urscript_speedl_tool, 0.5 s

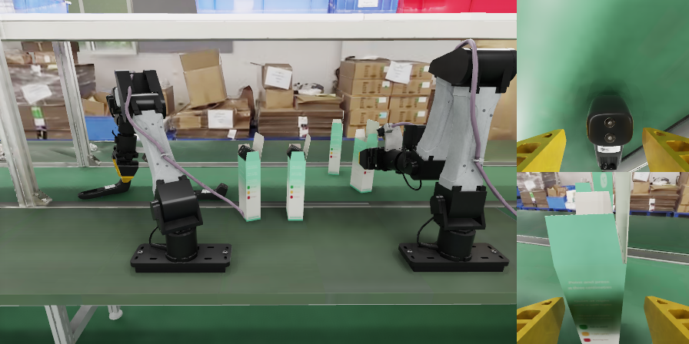R 349 300 953, -28 17 94, 96 1 29, 62. L -428 375 975, -18 98 -10, 53 1 -85, 58. Camera 420, 0 35 94, 100 0 0

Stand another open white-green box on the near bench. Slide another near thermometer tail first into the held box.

speedl(in_tool([0.000, -0.001, 0.019, -0.01, 0.00, -0.01]), a=5) # right
rq_move(114) # right
speedl(in_tool([0.014, 0.002, 0.020, -0.01, -0.01, 0.04]), a=5) # left
rq_move(99) # left
